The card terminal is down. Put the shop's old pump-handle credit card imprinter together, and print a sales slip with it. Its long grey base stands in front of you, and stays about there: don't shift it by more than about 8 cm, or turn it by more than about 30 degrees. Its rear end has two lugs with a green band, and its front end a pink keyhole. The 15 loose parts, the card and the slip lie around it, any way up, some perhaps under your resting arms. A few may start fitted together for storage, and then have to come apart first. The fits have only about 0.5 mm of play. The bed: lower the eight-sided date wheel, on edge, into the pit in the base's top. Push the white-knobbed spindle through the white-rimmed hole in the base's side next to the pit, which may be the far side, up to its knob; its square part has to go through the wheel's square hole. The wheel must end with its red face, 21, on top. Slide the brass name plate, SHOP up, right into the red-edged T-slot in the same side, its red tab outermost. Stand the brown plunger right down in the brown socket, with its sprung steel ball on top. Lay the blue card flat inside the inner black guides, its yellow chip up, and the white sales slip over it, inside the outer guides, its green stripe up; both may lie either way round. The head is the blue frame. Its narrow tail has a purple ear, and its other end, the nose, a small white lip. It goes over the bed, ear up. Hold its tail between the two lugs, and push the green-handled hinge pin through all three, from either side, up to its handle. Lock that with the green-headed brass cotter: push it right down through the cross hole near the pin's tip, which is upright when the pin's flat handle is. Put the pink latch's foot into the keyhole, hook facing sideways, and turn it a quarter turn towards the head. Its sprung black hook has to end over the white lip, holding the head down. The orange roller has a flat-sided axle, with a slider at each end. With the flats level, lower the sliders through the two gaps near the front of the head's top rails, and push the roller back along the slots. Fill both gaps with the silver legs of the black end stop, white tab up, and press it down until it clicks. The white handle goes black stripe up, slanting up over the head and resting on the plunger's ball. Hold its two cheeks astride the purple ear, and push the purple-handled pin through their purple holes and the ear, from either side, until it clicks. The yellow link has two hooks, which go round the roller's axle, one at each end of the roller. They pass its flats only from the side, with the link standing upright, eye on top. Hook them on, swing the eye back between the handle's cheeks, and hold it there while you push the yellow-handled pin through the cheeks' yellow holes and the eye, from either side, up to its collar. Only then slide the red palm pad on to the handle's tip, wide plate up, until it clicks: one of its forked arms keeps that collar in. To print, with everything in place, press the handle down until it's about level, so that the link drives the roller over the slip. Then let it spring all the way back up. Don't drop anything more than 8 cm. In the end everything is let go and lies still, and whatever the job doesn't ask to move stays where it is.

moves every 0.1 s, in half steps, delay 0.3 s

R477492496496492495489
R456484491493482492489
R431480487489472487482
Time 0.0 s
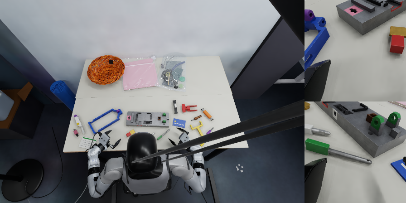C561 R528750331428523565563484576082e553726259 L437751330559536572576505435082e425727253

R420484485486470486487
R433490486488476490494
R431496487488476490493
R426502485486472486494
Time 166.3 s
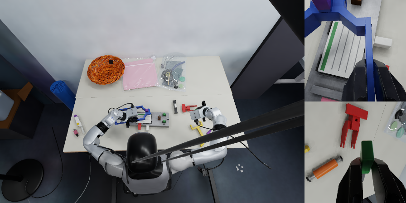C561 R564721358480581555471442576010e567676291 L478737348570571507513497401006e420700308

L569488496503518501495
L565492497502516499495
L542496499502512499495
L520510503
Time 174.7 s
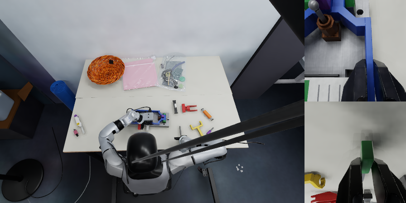C561 R543760324498591541400498500010e568682292 L497752347570571496495500400006e434709316

R498502490
R500504487
R500504487
R500504489
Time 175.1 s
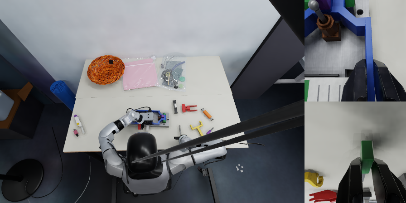C561 R542759326498590543400498498010e568683292 L497752347570571496495500400006e434709316

R499502492
R500502496
hold
hold
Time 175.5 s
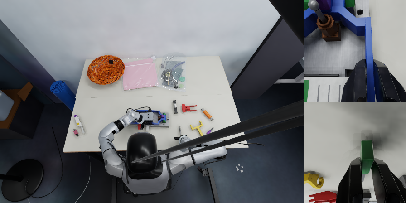C561 R542759325498590543400499498010e568683292 L497752347570571496495500400006e434709316

hold
R500502500
R500506500
R500508500
R502508499
R502508499
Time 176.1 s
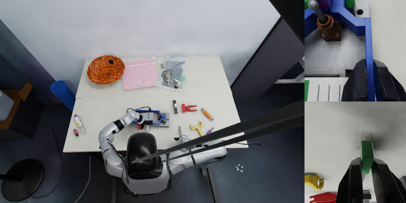C561 R542760324498591542400498498010e568683292 L497752347570571496495500400006e434709316

R500500500
R500500500500500500491
hold
hold
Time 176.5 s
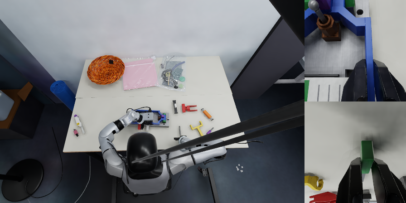C561 R542760325498590544400498498010e568683293 L497752347570571496495500400006e434709316

hold
R501500502
R501498504502500499491
R501498504502500499514
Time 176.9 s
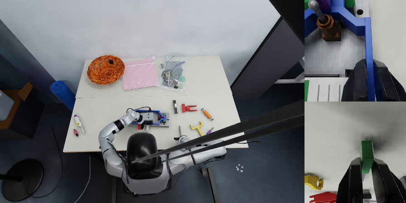C561 R542760325498590544400498498011e568683293 L497752347570571496495500400006e434709316

R501498504502500499514
R501498502502500499510
hold
hold
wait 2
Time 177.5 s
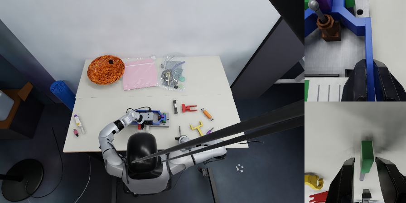C561 R542760325498590544400499498022e568683293 L497752347570571496495500400006e434709316

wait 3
R499476492
R500452483
R496440478498504507500
R488446474496506512500
R489466481494514519500
